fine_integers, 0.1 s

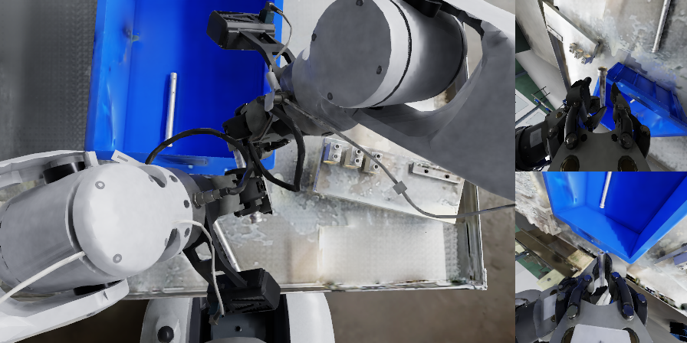R 382 11 195, -13 49 -86, 21 -84 -50, 11. L 320 -3 201, 13 -48 -87, -22 84 -50, 32. Camera 304 8 694, 8 -5 -100, -1 -100 5
38207,1147,19540,-25973,-3269,988,1056,32013,-292,20061,-3838,29433,-7907,3176

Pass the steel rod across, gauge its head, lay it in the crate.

38183,1149,19541,-25967,-3277,987,0,32031,-130,20173,-3862,29452,-7851,3241
